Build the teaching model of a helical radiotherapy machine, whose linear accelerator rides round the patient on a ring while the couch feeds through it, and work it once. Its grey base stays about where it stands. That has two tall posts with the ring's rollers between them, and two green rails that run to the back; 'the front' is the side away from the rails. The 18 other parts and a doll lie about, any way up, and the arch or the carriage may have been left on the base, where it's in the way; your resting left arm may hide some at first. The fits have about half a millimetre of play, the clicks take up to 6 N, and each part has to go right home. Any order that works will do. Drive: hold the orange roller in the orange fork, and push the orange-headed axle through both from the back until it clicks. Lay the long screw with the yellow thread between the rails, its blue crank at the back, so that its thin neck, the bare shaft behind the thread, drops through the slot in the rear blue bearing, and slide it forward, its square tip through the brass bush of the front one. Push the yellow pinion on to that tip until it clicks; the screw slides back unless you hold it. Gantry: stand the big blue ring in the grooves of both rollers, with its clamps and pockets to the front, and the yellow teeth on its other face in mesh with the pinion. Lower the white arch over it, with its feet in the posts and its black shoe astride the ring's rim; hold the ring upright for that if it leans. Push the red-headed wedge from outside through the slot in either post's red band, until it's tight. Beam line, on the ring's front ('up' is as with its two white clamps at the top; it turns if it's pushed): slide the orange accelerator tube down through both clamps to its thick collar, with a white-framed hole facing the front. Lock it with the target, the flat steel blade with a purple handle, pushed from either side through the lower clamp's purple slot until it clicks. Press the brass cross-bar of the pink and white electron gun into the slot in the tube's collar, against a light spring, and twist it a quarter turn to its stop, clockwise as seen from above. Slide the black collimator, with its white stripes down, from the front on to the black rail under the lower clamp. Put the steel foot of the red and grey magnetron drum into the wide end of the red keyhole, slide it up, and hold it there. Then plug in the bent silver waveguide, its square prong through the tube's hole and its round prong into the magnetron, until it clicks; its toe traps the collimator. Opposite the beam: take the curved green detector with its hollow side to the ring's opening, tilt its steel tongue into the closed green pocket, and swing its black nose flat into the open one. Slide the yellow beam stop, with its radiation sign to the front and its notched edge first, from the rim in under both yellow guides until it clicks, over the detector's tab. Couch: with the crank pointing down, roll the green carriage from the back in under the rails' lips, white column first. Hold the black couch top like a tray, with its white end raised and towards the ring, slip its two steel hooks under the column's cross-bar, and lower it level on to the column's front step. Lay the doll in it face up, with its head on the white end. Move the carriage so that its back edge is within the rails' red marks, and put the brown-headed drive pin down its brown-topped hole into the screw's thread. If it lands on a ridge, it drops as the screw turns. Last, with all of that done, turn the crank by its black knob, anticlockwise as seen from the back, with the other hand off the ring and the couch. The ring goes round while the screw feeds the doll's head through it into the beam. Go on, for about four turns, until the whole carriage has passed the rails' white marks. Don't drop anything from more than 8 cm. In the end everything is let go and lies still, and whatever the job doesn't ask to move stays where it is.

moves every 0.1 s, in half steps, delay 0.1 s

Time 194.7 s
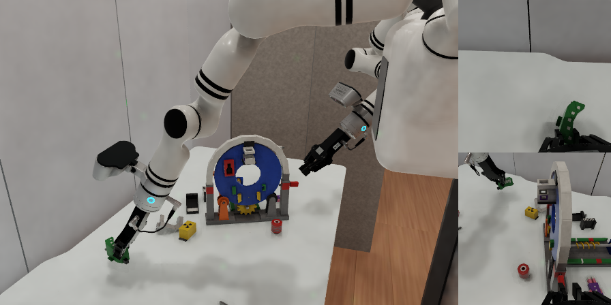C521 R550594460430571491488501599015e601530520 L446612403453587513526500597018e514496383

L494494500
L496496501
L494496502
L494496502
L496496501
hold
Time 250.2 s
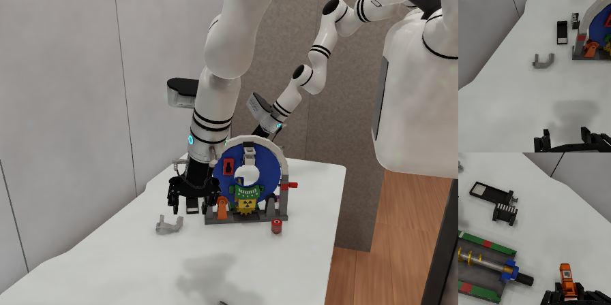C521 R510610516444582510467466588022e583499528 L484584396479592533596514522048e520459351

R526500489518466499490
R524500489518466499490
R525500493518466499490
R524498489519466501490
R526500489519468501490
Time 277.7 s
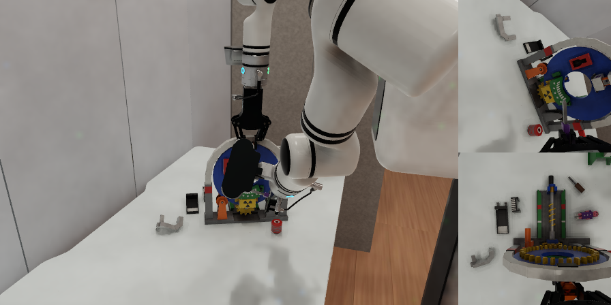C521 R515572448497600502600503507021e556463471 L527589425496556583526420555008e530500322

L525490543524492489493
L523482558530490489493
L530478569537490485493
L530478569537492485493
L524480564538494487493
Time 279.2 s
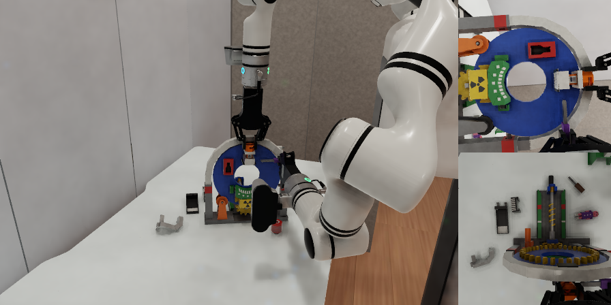C521 R515572448497600502600503507021e556463471 L534580451491500600501400501008e539534341

L488496508504500499493
L485496506
L491496507
L497496505
L501498504
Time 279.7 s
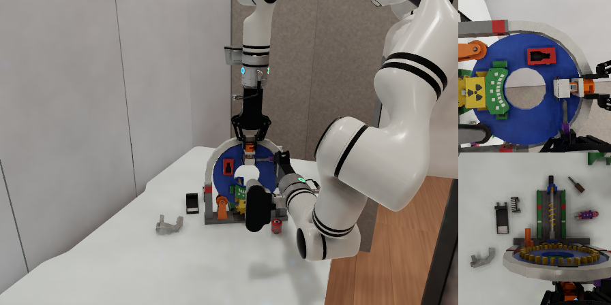C521 R515572448497600502600503507021e556463471 L532579452491499600501400499008e538534342

hold
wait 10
L495500497501502498493
L491500496
L491500498
L496498501
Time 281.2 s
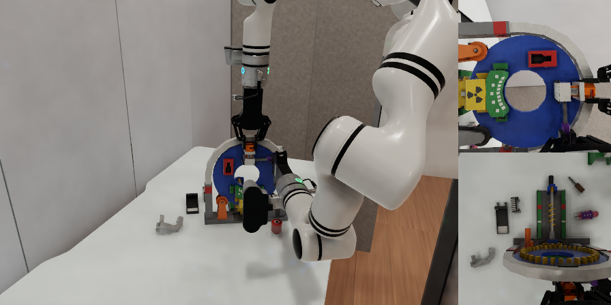C521 R515572448497600502600503507021e556463471 L530579452492498600500400498008e538534343

L496500499
L494500500
hold
hold
hold
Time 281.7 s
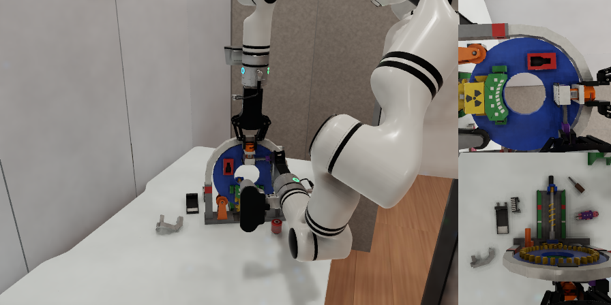C521 R515572449497600502600503507021e556463471 L529579452492498600500400498008e537534344

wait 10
L491500498
L485500498
L481500497
L483500499500502500493
L483500499
L487500497
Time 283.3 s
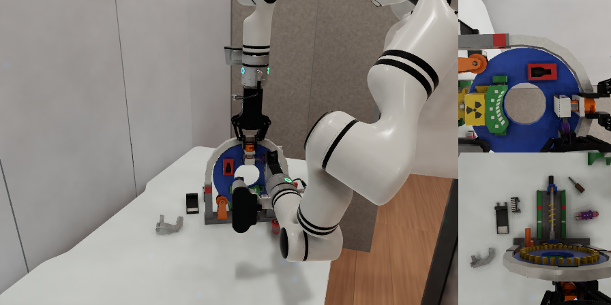C521 R515572449497600502600503507021e556463471 L525579452492498600499400498008e536533345

L491500498
L489502499
L487502497
L489502497
L487502497
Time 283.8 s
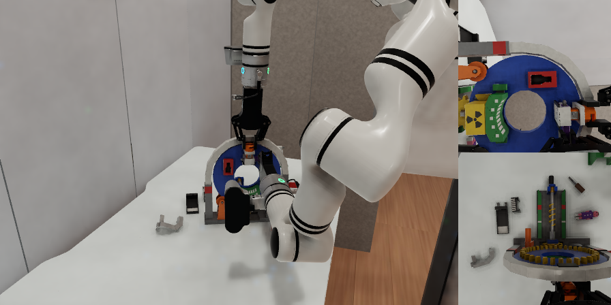C521 R515572449497600502600503507021e556463471 L522579451493498600499400498008e535533346

L487502497
L487502497
L489502497
R502502501 L489502497
R502502501 L489502497
R502502501 L489502497
R502502501 L489502497
R502502501 L489502497
R502502501 L489502497
R502502501 L489502497
R502502501 L489502497
R502502501 L489502497
R502502501 L489502497
L493502498
R502502499 L498500499500500500493
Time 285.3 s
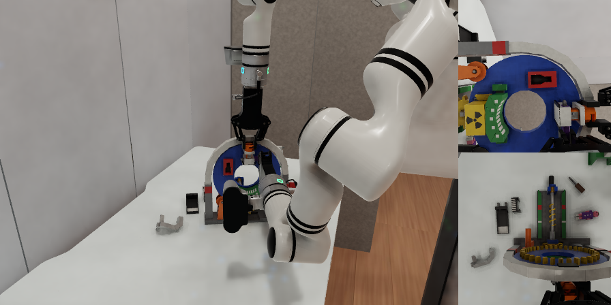C521 R515572449497600502600503507021e556463471 L522579451494498600499400498008e534533347

R502500499500500500514 L498500499499500498514
R502500499500500500509 L496500499500500500509
R502500499500500500507 L498500499500500500507
R498500501
L506498500
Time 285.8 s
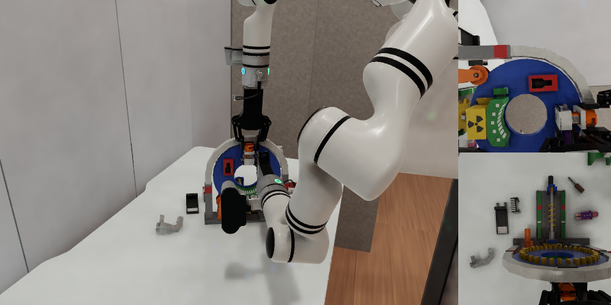C521 R515572449497600502600503507030e556462471 L521579451493498600499400498017e534533347

L506498500
R499484498 L504500486
R499472498 L505500472
R501476498 L502504477
R501478498 L500504479
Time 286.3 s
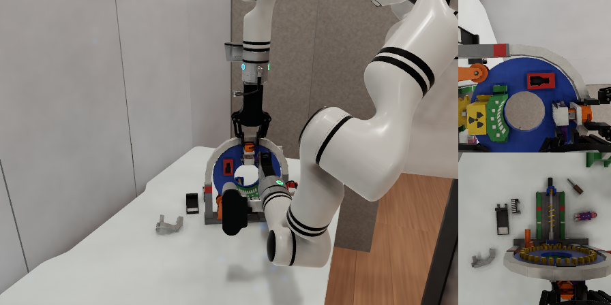C521 R515570449497600503600503507030e557461472 L522579449494497600499400497017e534532345

R501478498 L502502479
R501478498 L500504477
R499480498 L500502479
R501482496 L501502481
R501482496 L501502481
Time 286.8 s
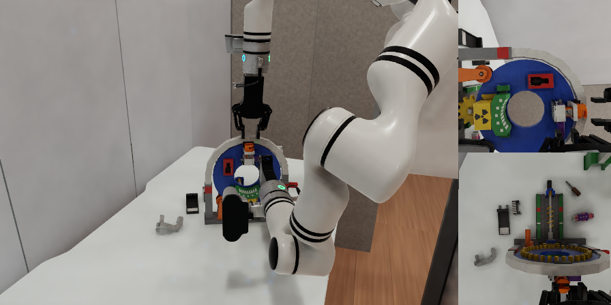C521 R515565449497600503600503507030e558459472 L522579444494497600499400497017e535532343

R499482496 L501502483
R499486498 L503502487
R499492498 L502502491
R499496498 L501502496
R501498498
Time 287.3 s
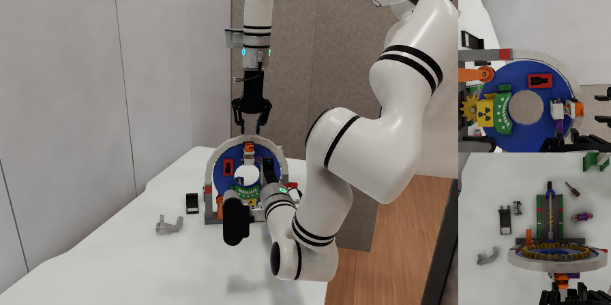C521 R515563449496600503600503507030e559457472 L522579442494497600499400497017e535531342

R501498496
hold
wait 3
L521510494491508513512
L543518490484516525512
L547526489483522528508
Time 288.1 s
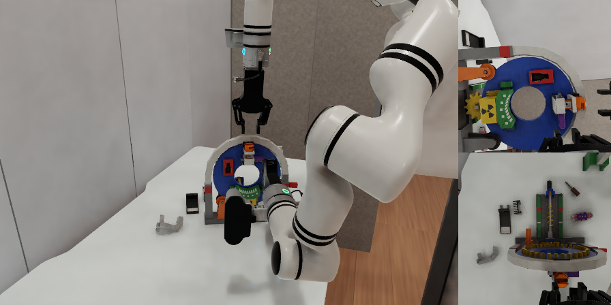C521 R515562448497600502600503507030e559457472 L527581440499503600508400503027e534529341

L542530488483522530500
L539532489486522531500
L538532487485522529500
L533536484485524529500
L531536483485524529500
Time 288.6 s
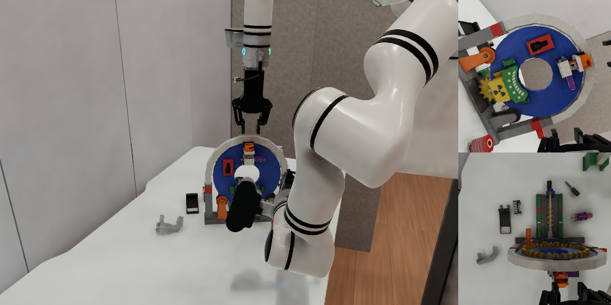C521 R515562448497600502600503507030e559457472 L538590437517518597534407511028e530524340

L526536480488524530500
L525536478488524530500
L520538476488524530500
L515536473490524530500e476478517
L510534470490526530500e476478519
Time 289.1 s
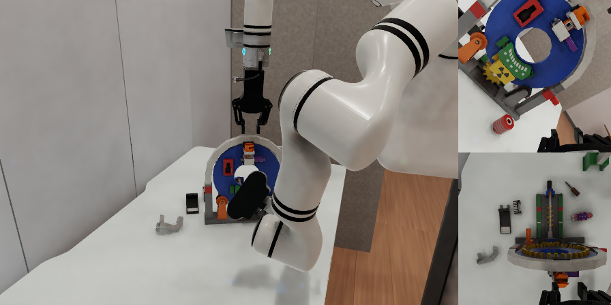C521 R515562448497600502600503507030e559457472 L544599431529533590558419511028e526521341

L503530474489526528500
L501532468492526529500
L500534465492526529500
L494534464490526530500
L490530463492526529500
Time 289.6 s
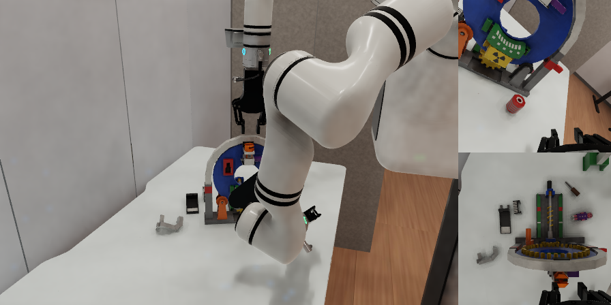C521 R515562448497600502600503507030e559457472 L546609422538551577580440500028e522515344

L487526462492528529500
L484528459492528529500
L477524461494528529500
L474524460491528527500e482476524
L468522459491528527500e480474526
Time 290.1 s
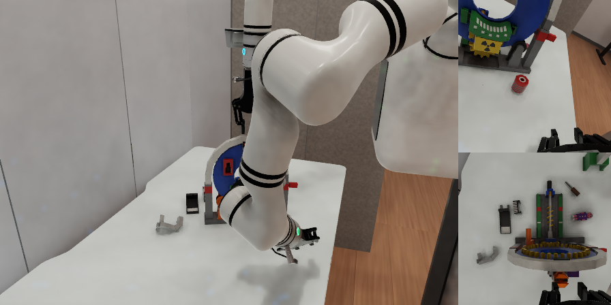C521 R515562448497600502600503507030e559457472 L543615412541564564590458484028e519510347

L463518463493528527500
L460516459493530527500
L457516458493530527500
L453514459493530527500
L451512458493530527500
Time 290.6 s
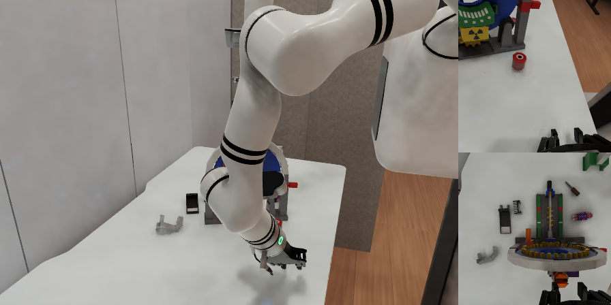C521 R515562448497600502600503507030e559457472 L534621399540579547589479460028e515504352

L447508459493530527500
L443506460491530526500e489472528
L439502461491532526500e488472530
L435498468492532525500
L434496466492532525500
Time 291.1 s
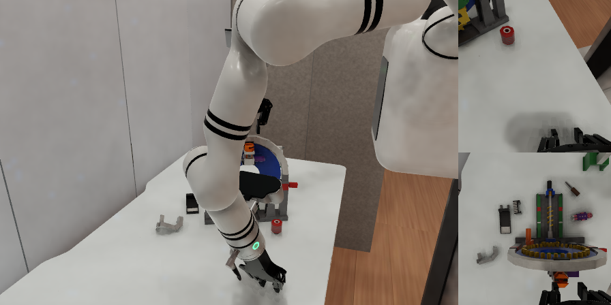C521 R515562448497600502600503507030e559457472 L521622388532590531578494437028e513498356

L431496463492532525500
L457496481496518516500
L455494479494518514500
L446492471492526517500
L451492482494520514500
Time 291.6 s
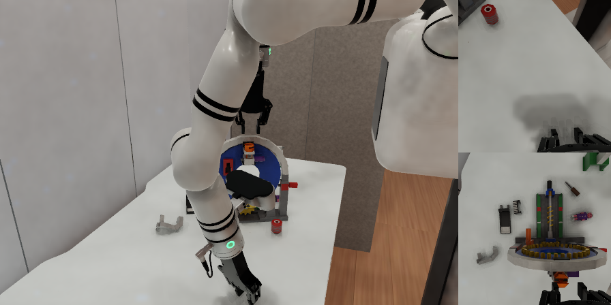C521 R515562448497600502600503507030e559457472 L510622381524595520564500423028e512494359

L454490484494518514500e498484521
L444488476492526517500
L453490488496520514500
L453490488494520514500
L449488481492522515500
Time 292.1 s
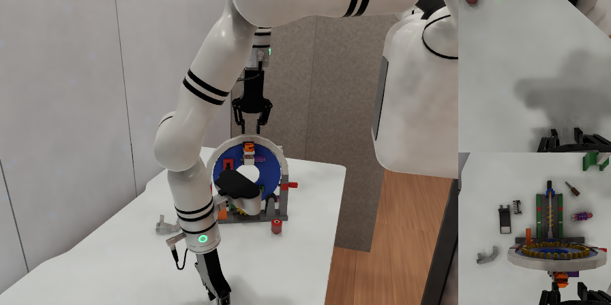C521 R515562448497600502600503507030e559457472 L497619374514599510548502412028e511491363

L449488487494520514500
L458490491495516512500
L464492491494514510500
L467494493496512507500
L474496497498510507500
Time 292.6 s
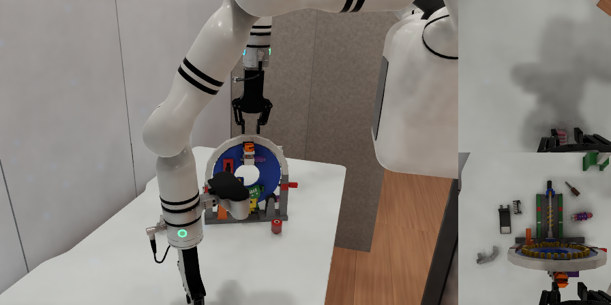C521 R515562448497600502600503507030e559457472 L486617370505600503535501406028e511489365

L485498498497508505500
L491498498499506502500
L488498501499506502500
L487498499499506502500e500500515
L487498499497508503500
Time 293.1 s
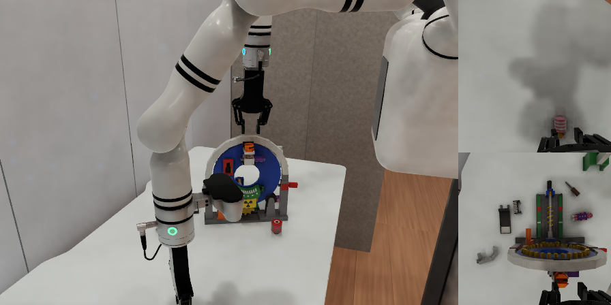C521 R515562448497600502600503507030e559457472 L482616368502600500529500404028e511489366

L487498506499506504500
L492500508
hold
hold
hold
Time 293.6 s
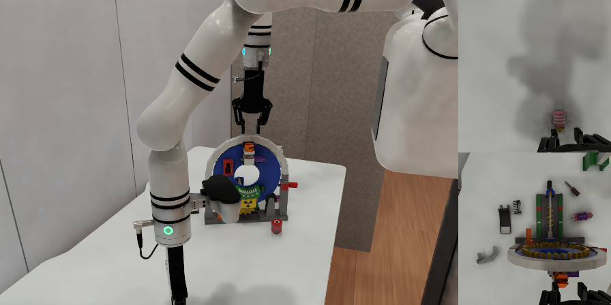C521 R515562448497600502600503507030e559457472 L481616369500600500527500404028e511490368

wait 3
L501518502
L502536501
L508542498
L508538498
L504530499
L506524500
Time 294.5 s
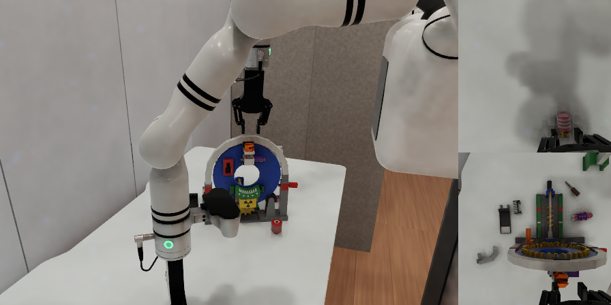C521 R515562448497600502600503507030e559457472 L480624369499600500527500404028e512496368

L506514500500498500473
L504506501500498500473
L502502499500500500484
L502502499500500500485
L502502499500500500485
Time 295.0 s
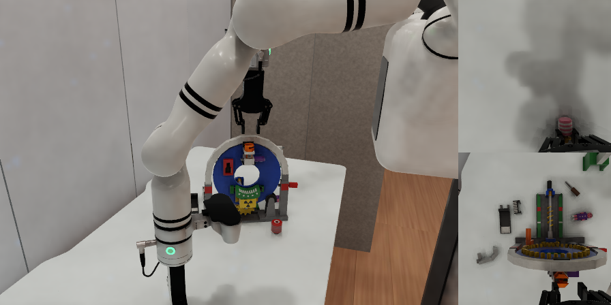C521 R515562448497600502600503507030e559457472 L481625369499600500527500404016e512496368

L502502499500500500485
L502482499
L502462499
L494438500
L489426499
L491450498
L491480498
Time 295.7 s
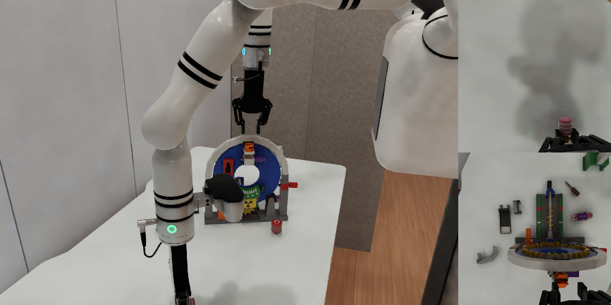C521 R515562448497600502600503507030e559457472 L482615369500600500527500404016e511488368

L497498497e501500510
Le501502510
L500500506
L501500504
hold
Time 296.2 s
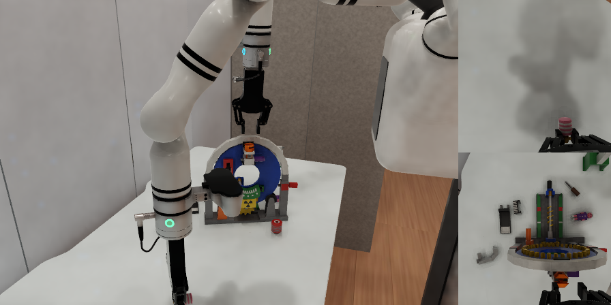C521 R515562448497600502600503507030e559457472 L481613369499600500527500404016e511486369

hold
hold
hold
hold
R500484500498488501500
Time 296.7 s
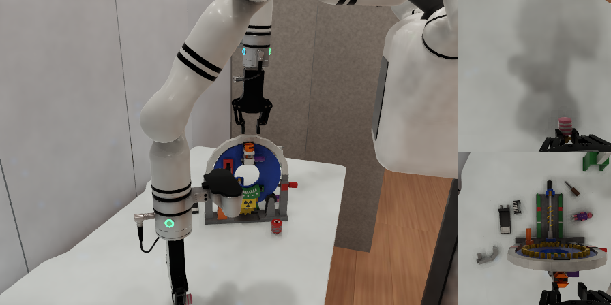C521 R515562448497600502600503507030e559457473 L481613369499600500527500404016e511486369

R500468500494476502500
R497466505493470504500
R498476509493468504500
R498482507491466505500
R496484507491466507500
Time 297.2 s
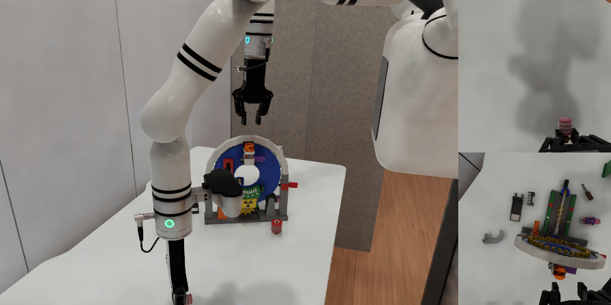C521 R515556448495600495593507535030e561454480 L481613369499600500527500404016e511486369

R496486509491466507500
R496488507491464507500
R496488509492466508500
R496488509492466508500
R496488509492466508500
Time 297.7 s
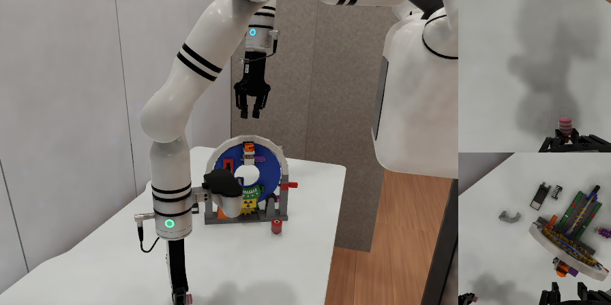C521 R515553449492599486578515561030e564453489 L481613369499600500527500404016e511486369

R496490509493468510500
R498492509493466510500
R496492509493466512500
R495492512495468512500
R497490511495468512500
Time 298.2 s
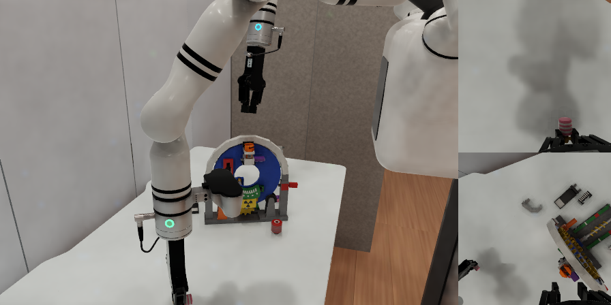C521 R514550450488597477552526582030e567454499 L481613369499600500527500404016e511486369

R496490509493468512500
R497494511493468512500
R497494511496468514500
R499494511496468514500
R498492509494468516500
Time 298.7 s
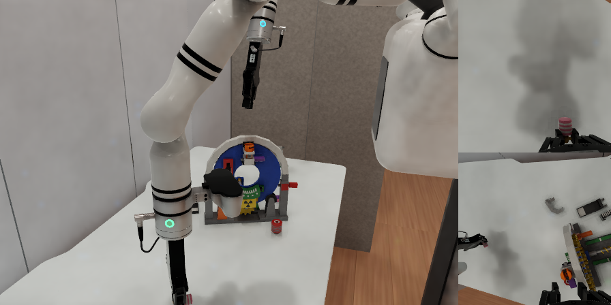C521 R513548451485594468520534592030e570457507 L481613369499600500527500404016e511486369

R497494511494468516500
R497494511496468516500
R497496511496470516500
R497496511495470518500
R499496513495470518500
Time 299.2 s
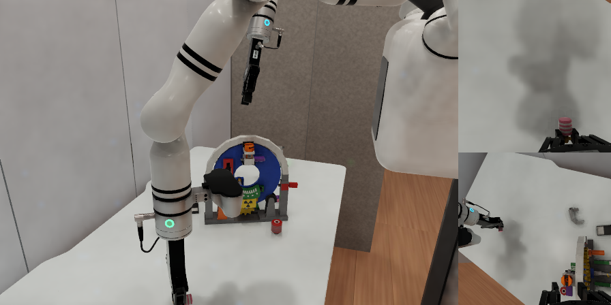C521 R512545453482589458481539590030e574462515 L481613369499600500527500404016e511486369

R499496511497472518500
R499496511497472518500
R498498509497470519500
R499500511497472519500
R498498509497472519500
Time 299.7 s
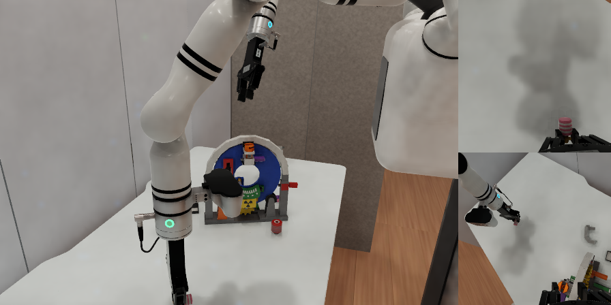C521 R512544454480585451452535580030e577467521 L481613369499600500527500404016e511486369

R498498509497472519500
R498500509495472520500
R498502507496472522500
R498504507498474521500
R499504504498474521500
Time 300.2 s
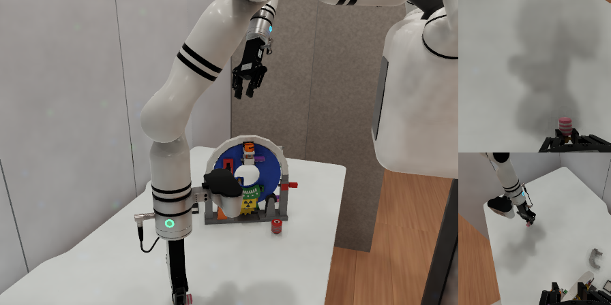C521 R511543455477579443425523562030e579473525 L481613369499600500527500404016e511486369

R499506504498474521500
R499508504498474523500
R498512501496474524500
R498516501496476524500
R499518498497486513500
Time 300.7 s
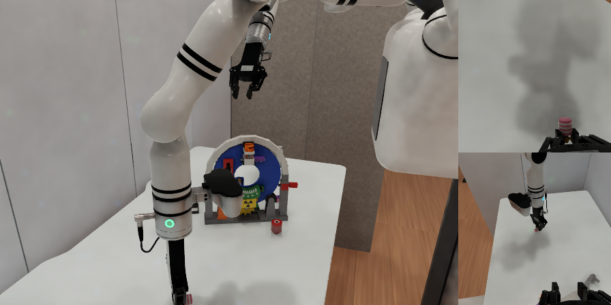C521 R510544455475571435407502538030e581481528 L481613369499600500527500404016e511486369

R499518496
R496514495501498502500
R496516495
R498514499
R500508500
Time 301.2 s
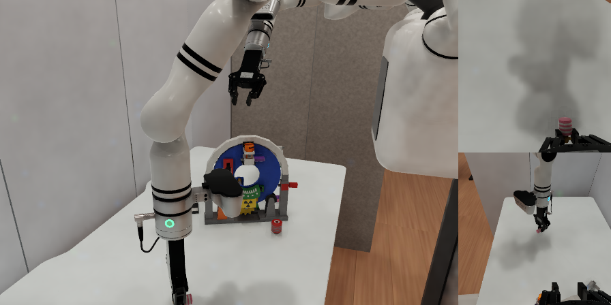C521 R510547454475571434407500535030e581485528 L481613369499600500527500404016e511485369

hold
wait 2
L503474510505492496490
L505448519511484495490
L504434536519476493490
L507436548522472490490
